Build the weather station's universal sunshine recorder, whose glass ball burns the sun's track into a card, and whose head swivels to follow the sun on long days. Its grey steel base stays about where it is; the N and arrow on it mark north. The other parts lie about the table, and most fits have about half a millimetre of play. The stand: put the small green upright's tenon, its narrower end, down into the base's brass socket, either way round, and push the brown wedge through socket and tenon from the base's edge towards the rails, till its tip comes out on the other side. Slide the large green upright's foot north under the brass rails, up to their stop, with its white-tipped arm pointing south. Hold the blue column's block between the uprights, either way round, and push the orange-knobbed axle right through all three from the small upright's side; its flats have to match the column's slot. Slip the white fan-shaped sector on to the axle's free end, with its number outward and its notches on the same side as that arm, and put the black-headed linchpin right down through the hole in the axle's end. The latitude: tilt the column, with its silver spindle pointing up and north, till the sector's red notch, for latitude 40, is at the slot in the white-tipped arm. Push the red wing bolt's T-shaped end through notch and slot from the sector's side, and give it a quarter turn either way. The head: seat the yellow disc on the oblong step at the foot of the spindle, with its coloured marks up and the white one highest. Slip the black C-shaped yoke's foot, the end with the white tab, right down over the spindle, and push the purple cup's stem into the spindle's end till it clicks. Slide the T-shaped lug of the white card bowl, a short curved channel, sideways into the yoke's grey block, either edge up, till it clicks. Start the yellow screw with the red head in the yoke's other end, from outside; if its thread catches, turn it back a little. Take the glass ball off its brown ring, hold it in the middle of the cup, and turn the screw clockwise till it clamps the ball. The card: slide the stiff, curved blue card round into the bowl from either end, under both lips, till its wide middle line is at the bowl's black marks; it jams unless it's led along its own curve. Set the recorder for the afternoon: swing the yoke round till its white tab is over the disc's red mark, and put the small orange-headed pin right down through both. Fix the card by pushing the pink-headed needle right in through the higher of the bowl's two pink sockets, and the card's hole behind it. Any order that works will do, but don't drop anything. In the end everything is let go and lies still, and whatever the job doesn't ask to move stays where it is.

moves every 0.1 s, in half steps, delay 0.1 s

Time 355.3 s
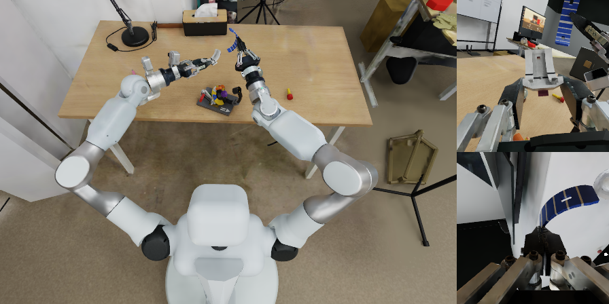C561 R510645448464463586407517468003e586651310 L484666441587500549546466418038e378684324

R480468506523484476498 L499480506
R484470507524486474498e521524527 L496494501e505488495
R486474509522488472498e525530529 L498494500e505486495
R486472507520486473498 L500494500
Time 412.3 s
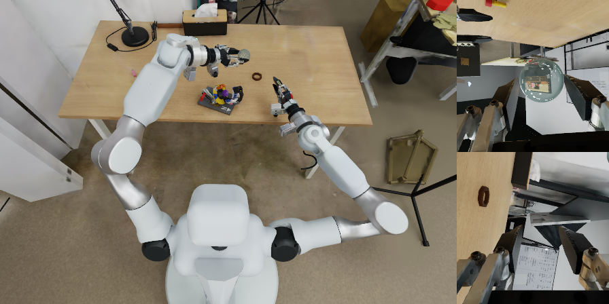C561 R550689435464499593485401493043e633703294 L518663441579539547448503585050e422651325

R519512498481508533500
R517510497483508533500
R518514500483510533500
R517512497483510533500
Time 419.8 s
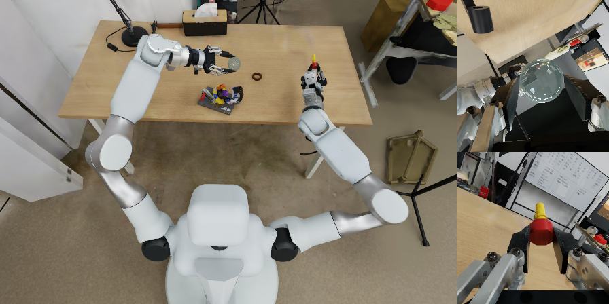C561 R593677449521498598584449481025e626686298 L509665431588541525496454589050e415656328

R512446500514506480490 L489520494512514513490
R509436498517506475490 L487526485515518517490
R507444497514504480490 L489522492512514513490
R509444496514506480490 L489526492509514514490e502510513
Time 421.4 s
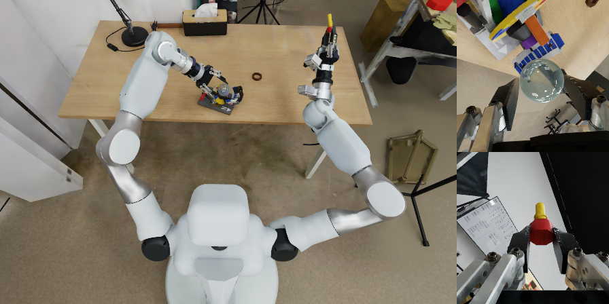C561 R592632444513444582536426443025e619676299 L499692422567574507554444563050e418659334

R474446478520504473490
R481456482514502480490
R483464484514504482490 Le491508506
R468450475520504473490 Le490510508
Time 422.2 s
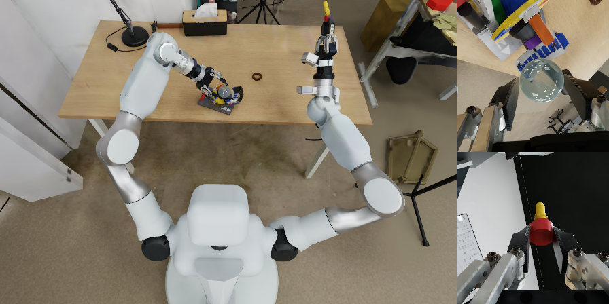C561 R581617436495426567511433426025e616671300 L499692422567574507555444562050e417660335

R455464472521504468490e493492507
R451470470523502468490e492494509
R453474470523502468490
R444484472521502466490 Le491510506
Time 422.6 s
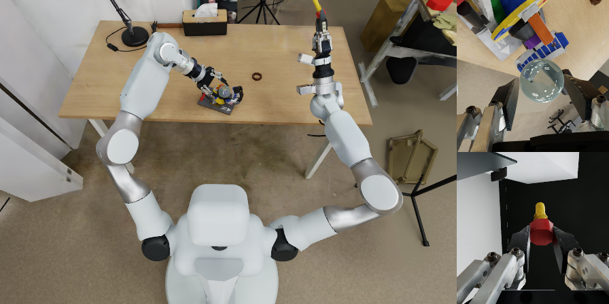C561 R570610430477419555495445417025e613669302 L499693422567574507555445562050e417660335

R444488472521502466490 Le490510508
R444494472519502467490
R442500472519502467490
R440506472519500465490
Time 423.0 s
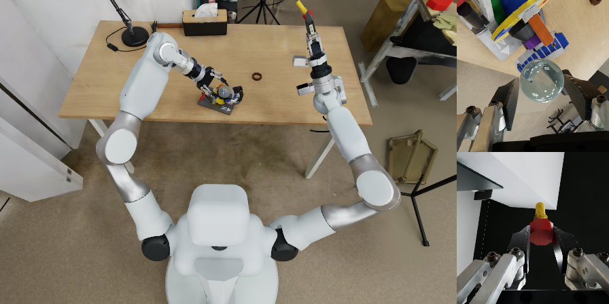C561 R558609424457421543482461410025e610665303 L499693422567574507555444563050e416661336

R442510472519500465490
R446516477519502465490
R448520477519502465490
R451528480518500463490e494498507
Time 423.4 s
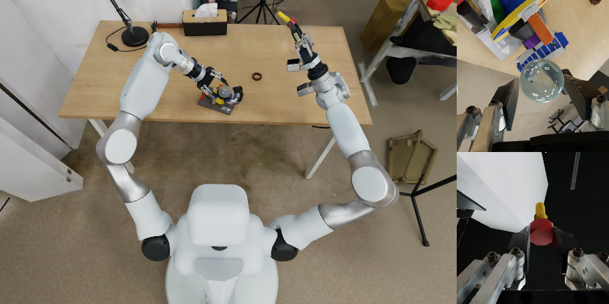C561 R546612419438429533474479406025e606662304 L499692422567574507555444562050e416661336

R453534482516500462490e498502508
R460538484515500466490
R460544484515498464490
R462556488516498462490
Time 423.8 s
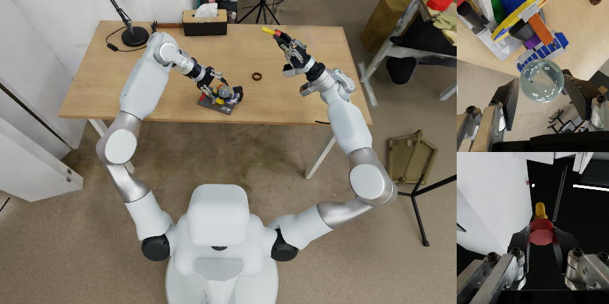C561 R536621415420445525472497404025e604661306 L499692422567574507555444562050e416661336

R465560493515500464490e498502510
R480536498508500479490e511512506
R485530495508500481490
R477550493510500469490
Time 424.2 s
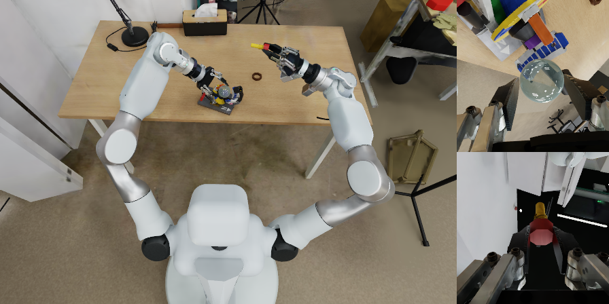C561 R529632414410462521473511404025e603661307 L499692422567574507555444562050e416661336

R480536496509500477490
R486536497509500477490e507508506 Le495508505
R486558497508500469490e509510506 Le495508505
R494534499506500481490
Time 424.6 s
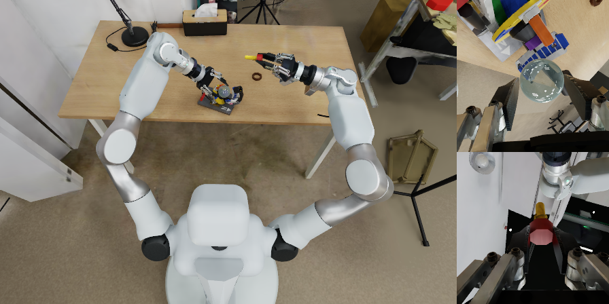C561 R525642413404480519477522405025e602660308 L499693422567574507555445562050e415662336

R496538499506498479490
R496560501508498469490
R499546504505500476490e505506505
R505546505504500478490e511512504
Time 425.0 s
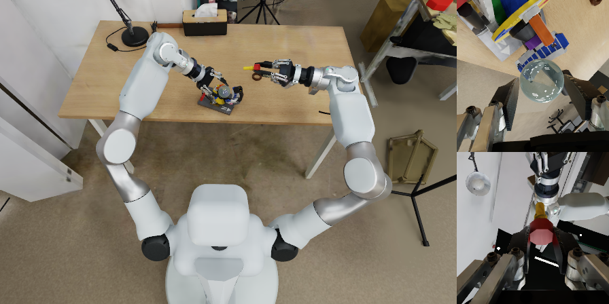C561 R524653413402497518482530406025e601660309 L499693422567574507555445562050e415662336

R511556506507500475490
R507548506505500476490
R509550506503500476490
R513558509506500473490e499502504
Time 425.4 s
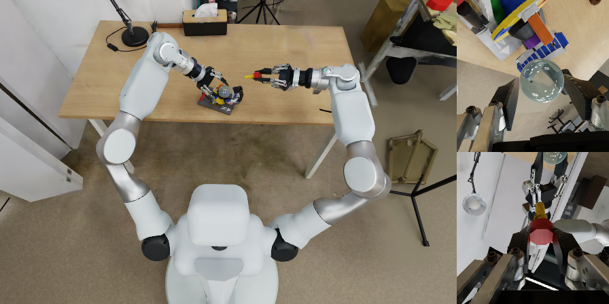C561 R526664414403514518488535407025e601660310 L499692422567574507555444562050e415662336

R513552509505502476490e505506503
R501536506503500484490
R495532505502500488490
R493530507502500490490
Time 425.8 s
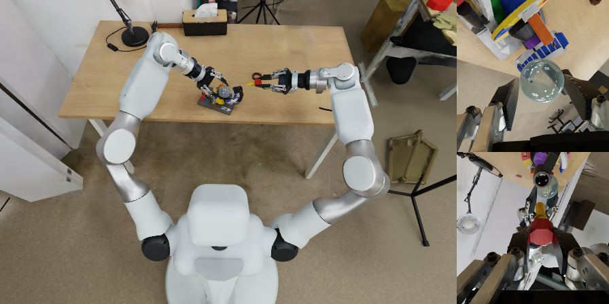C561 R528674416406528520493539408025e600660311 L499692422567574507555444562050e415662337

R495528505502500492490
R491520504e509510508
R489514504e511512508
R487506503
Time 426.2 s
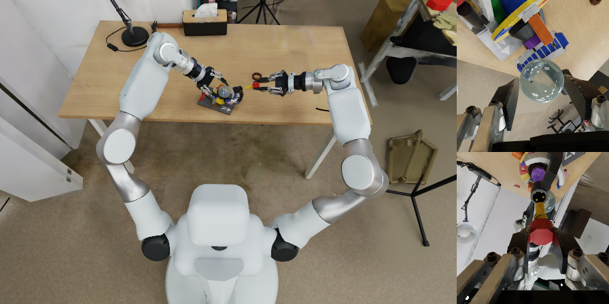C561 R526679418408533520494541409025e600660312 L499692422567574507555444562050e415662337

R487508503
R487510503
R487510502
R492506500
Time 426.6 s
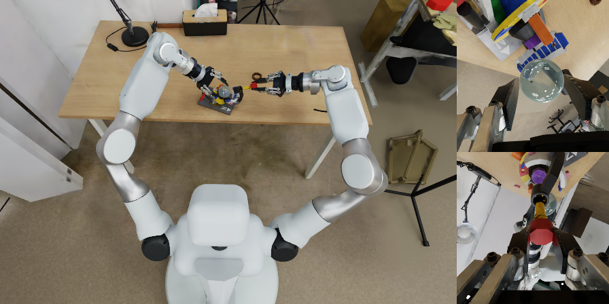C561 R525680419407532520494540409025e600661313 L499692422567574507555444562050e415662337

R496502499e507508504
Re508508502
R498496498
hold
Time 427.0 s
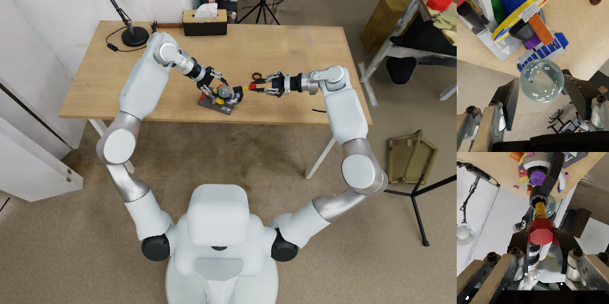C561 R524681419407532520495541409025e601662313 L499692422567574507555444562050e415662337

hold
hold
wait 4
R496498501498500498490 L507508506
R492496500 L516516511498500500490
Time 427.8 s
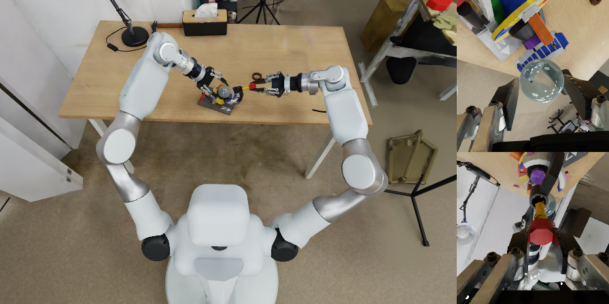C561 R524681418407532520494540409025e601662313 L499693422567574507555445562050e416662337

R488498500501500496490 L523520515
R489502502 L523516515
R492504500 L514508511
R496504501 L512506511
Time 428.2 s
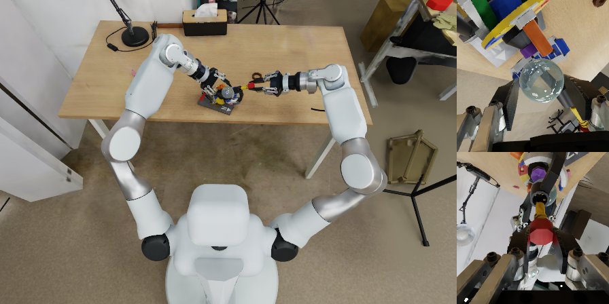C561 R522680419408534520495541409025e600661313 L503696424567574506555445563050e418664339

Re509510504 L512508511
Re511512504 L513510509
L511508508
L506508509
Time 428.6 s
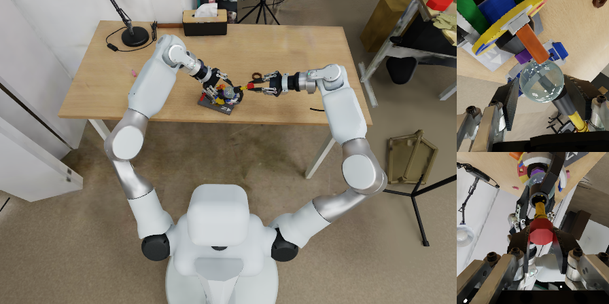C561 R522681419408534520495541409025e601662314 L505698426567574506555445563050e419664341

L502510511
L500510510
L501504506e500510510
Le498508508
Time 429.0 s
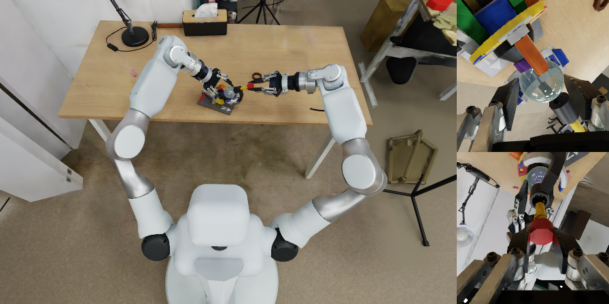C561 R522681419408534520495541409025e601662314 L505700427567574506555445563050e420665342

hold
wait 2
R497504504
R493508505 L500498500
R491510504 L498498500498500500490
